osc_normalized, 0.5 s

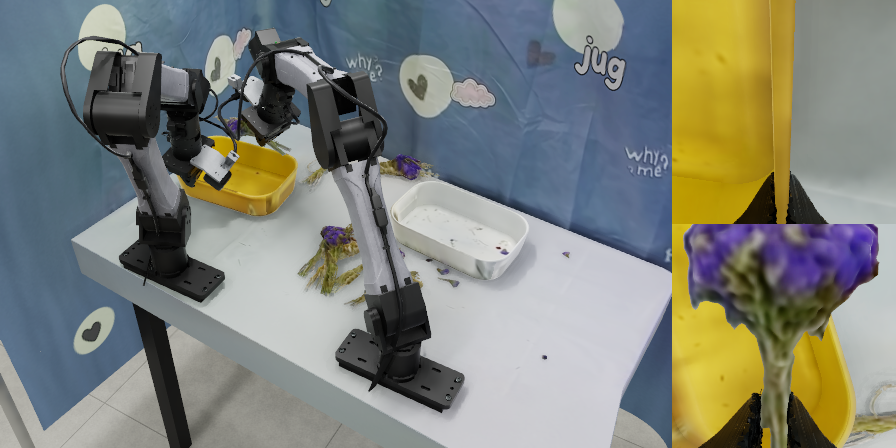R 304 227 124, 16 40 -90, 97 -24 6, 13. L 193 336 50, 13 17 -98, -99 -6 -14, 5. Camera -685 -513 927, 66 38 -64, 50 -87 0

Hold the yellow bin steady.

[0.029, 0.041, -0.309, 0.000, 0.000, 0.081, 0.74, 0.000, 0.000, 0.000, 0.000, 0.000, 0.000, 0.96]
